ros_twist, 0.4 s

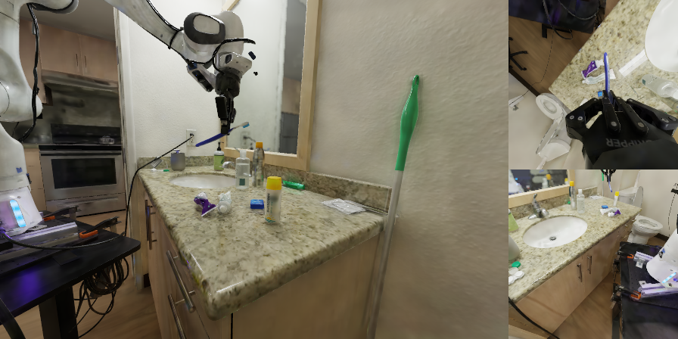R 334 -481 228, -15 -5 -99, 96 21 -16, 11. Camera -183 -800 200, 91 38 -15, 39 -92 3

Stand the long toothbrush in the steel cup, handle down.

twist: {linear: {x: 0.326, y: 0.188, z: -0.008}, angular: {x: -0.78, y: 0.05, z: 0.48}}
gripper: {position: 0.000}
